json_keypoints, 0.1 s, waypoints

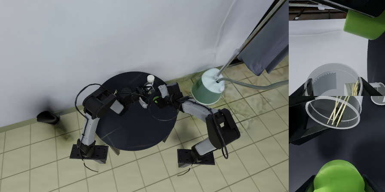R 322 -82 89, 41 54 -74, 63 -75 -20, 48. L 383 -31 107, 54 -84 -5, -3 5 -100, 48. Camera -159 5 962, 50 0 -87, 4 -100 2
{"right": {"points": [272.8, -146.3, 176.7, 300.9, -56.2, 95.2, 343.8, -107.3, 81.8]}, "left": {"points": [318.5, 70.2, 113.0, 382.2, -29.1, 72.7, 384.1, -32.2, 140.5]}}

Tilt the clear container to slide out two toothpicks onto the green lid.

{"right": {"points": [273.5, -145.0, 179.2, 303.6, -56.8, 97.3, 343.3, -104.4, 85.1]}, "left": {"points": [318.1, 69.9, 112.8, 382.3, -29.4, 75.2, 384.0, -32.1, 138.1]}}
